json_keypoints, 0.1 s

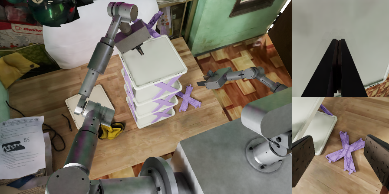R 545 -306 284, 52 38 -76, 43 -89 -15, 59. L 659 33 569, 1 -34 -94, 3 -94 34, 0. Base. Camera 7 261 1408, 44 -17 -88, -36 -93 0
{"right": {"points": [482.4, -351.8, 376.0, 527.4, -270.5, 290.3, 561.6, -341.1, 278.1]}, "left": {"points": [657.9, 73.2, 682.3, 659.3, 23.1, 572.8, 658.7, 42.0, 566.0]}, "base": [0.0, 0.0, 0.000]}

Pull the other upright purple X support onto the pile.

{"right": {"points": [479.1, -353.1, 418.8, 529.1, -269.9, 337.8, 560.3, -341.5, 322.6]}}
